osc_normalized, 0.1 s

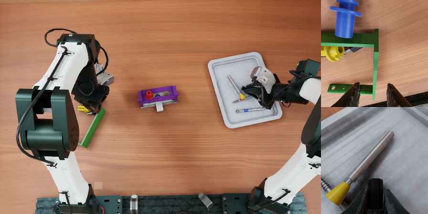R 376 -276 18, 38 64 -67, 86 -51 0, 14. L 299 240 78, -36 4 -93, -41 -91 11, 25. Camera 17 19 892, 33 1 -95, -2 -100 -2

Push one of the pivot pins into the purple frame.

[0.006, -0.001, 0.035, -0.002, -0.007, 0.002, 1.00, 0.000, 0.000, 0.000, 0.000, 0.000, 0.000, 0.42]
